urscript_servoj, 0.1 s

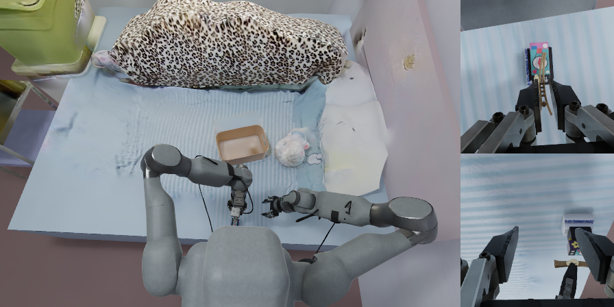R joints 50 31 -122 125 -125 21 14, 293 -130 140, 4 46 -89, -100 9 0, 57. L joints -31 -78 95 -99 -10 -18 60, 257 3 114, -33 2 -95, 7 100 0, 10. Camera 39 33 1354, 41 1 -91, 5 -100 1
servoj([0.8768, 0.5335, -2.1206, 2.1772, -2.1860, 0.3749, 0.2392]) # right
rq_move(109) # right
servoj([-0.5475, -1.3548, 1.6650, -1.7274, -0.1748, -0.3131, 1.0394]) # left
rq_move(230) # left

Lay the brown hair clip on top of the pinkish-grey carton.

rq_move(108) # right
servoj([-0.4918, -1.3392, 1.6554, -1.7528, -0.1340, -0.2789, 1.0367]) # left
rq_move(255) # left
